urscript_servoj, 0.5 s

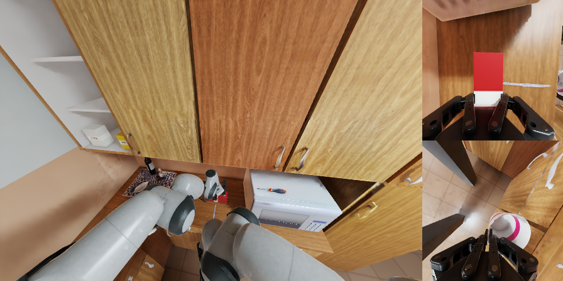R joints 52 97 -1 -93 14 196 -71, 303 4 -49, 12 3 -99, 94 32 12, 7. L joints -26 92 -1 -56 -4 158 76, 644 -23 97, 14 -12 -98, -98 14 -16, 55. Camera 71 -9 1068, 82 3 -57, 2 -100 -2
servoj([0.9159, 1.6849, -0.0154, -1.6290, 0.2469, 3.4143, -1.2332]) # right
rq_move(234) # right
servoj([-0.4525, 1.6019, -0.0170, -0.9836, -0.0699, 2.7615, 1.3183]) # left
rq_move(98) # left

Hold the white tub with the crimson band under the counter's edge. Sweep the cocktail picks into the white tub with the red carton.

servoj([0.9336, 1.6889, -0.0574, -1.5857, 0.2521, 3.3515, -1.2202]) # right
rq_move(255) # right
servoj([-0.4523, 1.6024, -0.0173, -0.9827, -0.0699, 2.7609, 1.3183]) # left
rq_move(61) # left
